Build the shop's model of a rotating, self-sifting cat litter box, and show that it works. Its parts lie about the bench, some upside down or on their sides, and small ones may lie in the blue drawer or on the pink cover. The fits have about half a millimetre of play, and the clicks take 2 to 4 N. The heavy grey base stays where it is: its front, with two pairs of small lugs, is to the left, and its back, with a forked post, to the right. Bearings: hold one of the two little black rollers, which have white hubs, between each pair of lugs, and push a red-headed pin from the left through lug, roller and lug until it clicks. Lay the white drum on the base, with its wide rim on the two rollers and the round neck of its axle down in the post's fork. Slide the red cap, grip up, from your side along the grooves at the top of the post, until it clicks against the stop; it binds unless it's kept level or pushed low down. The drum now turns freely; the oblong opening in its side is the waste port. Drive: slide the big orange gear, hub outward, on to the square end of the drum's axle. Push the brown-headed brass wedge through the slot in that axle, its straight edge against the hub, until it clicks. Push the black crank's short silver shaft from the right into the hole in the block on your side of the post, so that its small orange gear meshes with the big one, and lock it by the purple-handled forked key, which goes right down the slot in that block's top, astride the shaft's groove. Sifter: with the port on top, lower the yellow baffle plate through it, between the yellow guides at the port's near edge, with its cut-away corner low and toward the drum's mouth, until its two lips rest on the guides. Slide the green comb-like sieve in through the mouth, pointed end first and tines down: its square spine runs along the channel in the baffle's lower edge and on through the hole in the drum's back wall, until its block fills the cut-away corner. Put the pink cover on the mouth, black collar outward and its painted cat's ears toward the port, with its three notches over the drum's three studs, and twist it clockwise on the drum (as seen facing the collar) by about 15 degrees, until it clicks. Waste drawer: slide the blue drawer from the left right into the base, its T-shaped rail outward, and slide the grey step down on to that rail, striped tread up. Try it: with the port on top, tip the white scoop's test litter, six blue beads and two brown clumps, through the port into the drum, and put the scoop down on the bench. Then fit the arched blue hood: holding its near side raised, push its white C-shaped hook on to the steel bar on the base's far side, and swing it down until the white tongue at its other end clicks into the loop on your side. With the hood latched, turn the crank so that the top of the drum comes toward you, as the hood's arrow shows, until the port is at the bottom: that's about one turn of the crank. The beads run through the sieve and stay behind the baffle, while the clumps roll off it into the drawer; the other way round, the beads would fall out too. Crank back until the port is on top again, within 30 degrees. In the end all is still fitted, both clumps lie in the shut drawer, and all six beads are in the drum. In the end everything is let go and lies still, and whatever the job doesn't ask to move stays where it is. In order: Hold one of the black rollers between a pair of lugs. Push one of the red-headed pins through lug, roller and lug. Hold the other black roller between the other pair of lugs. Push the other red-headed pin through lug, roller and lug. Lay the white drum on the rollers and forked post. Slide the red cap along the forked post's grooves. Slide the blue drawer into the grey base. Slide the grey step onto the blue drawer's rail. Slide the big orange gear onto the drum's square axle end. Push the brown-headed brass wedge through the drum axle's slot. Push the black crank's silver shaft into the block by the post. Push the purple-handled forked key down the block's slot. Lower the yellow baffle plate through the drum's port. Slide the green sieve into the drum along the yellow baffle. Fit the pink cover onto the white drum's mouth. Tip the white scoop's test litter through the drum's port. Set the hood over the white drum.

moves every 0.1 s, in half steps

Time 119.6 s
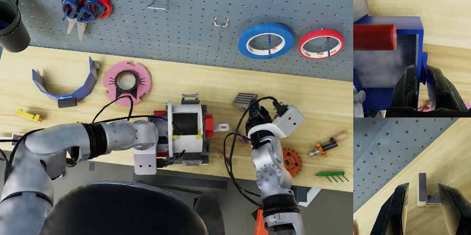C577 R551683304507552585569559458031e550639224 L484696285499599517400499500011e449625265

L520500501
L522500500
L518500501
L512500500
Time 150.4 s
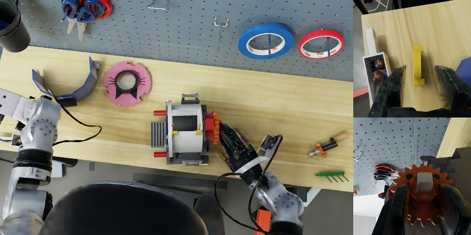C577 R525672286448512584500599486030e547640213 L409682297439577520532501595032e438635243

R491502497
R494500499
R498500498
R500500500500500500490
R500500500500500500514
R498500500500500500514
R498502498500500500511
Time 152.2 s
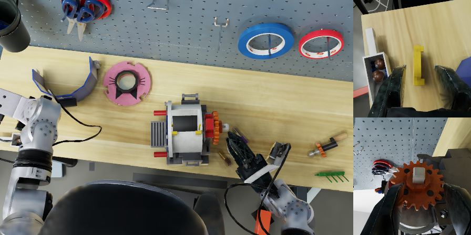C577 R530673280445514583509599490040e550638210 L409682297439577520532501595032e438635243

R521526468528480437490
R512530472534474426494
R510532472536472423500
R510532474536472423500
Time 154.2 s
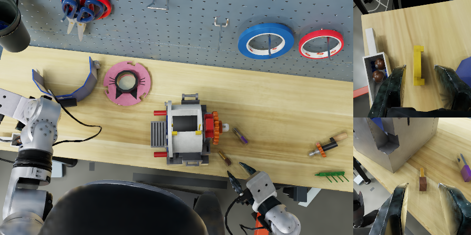C577 R536692265447545572580500559032e550636204 L409682297439577520532501595032e438635243

hold
hold
R499512506
R496522511
R493520509
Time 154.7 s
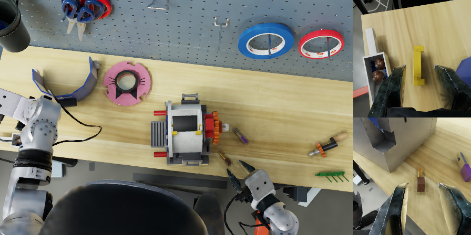C577 R536694267447545572581500559032e549638206 L409682297439577520532501595032e438635243

R493518505
R493516505
R491516508
R491516506
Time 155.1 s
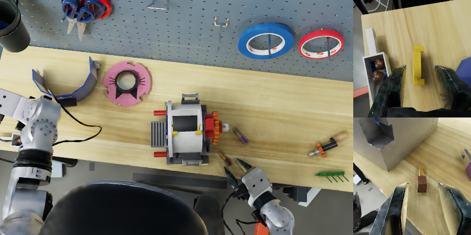C577 R535696268447545572581500559032e548639209 L409682297439577520532501595032e438635243

R493514505
R493514505
R493514505
R492510503
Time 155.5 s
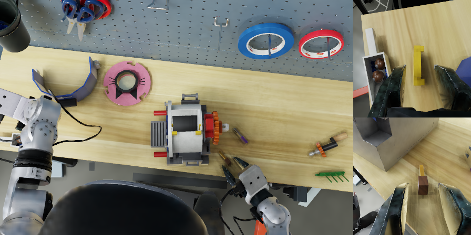C577 R534699269447545572581500559032e547640213 L409682297439577520532501595032e438635243

R496506501
R496502501
R496500503500500500467
R494500503500500500467
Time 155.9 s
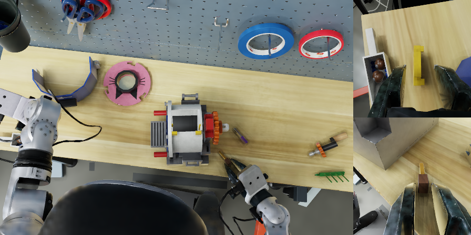C577 R534699269448545572581500559013e547640214 L409682297439577520532501595032e438635243

R494500501500500500483
R496500501500498500491
R498500500500498500491
R498500500500500500491
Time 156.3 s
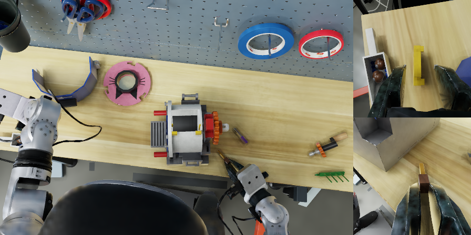C577 R534699269448545572581500559009e546640214 L409682297439577520532501595032e438635243

hold
hold
hold
hold
R500490500
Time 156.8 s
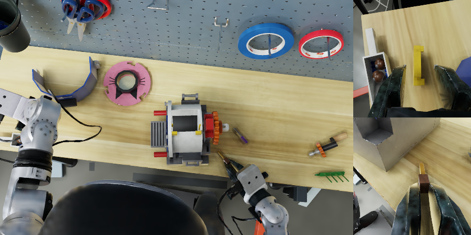C577 R534699269448545572581500559009e547640213 L409682297439577520532501595032e438635243

R500480500
R505460507495498497491
R511444520495498493491
R526422548476490478491
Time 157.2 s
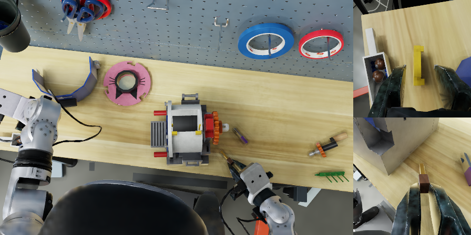C577 R536693270448551569580499561009e551636208 L409682297439577520532501595032e438635243

R538408573458486464491
R526396583450474453491
R503394579448466452491
R489400567447458450491
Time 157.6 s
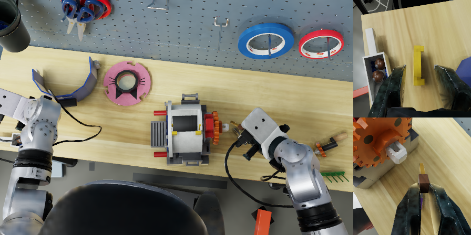C577 R539673288456579543564494576009e563627224 L409682297439577520532501595032e438635243

R487408555447456448491
R490424540449454448491
R499440531452456443491
R499472496460452442491
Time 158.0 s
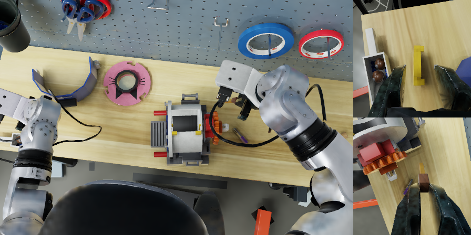C577 R534657296476597508534501594009e561610253 L409682297439577520532501595032e438635243

R495494470468446442491
R495506458476450449491
R488502465485452458491
R491498479493466471491
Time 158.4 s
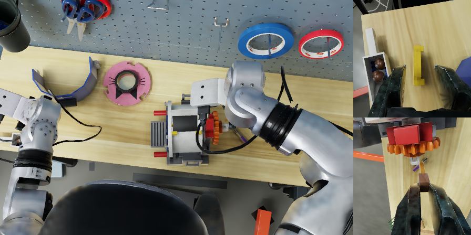C577 R532659288506599488504512599009e554604261 L409682297439577520532501595032e438635243

R494494491497476480491e479468518
R496498503502490489491e486472512
R495504505
R495512505
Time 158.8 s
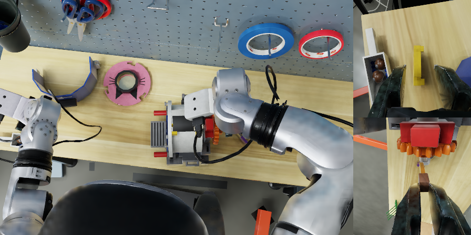C577 R532661286515598486497515599009e552602263 L409682297439577520532501595032e438635243

R493510509505502503491
R494500513507502503491
R494494515507502503491
R494492513507500503491
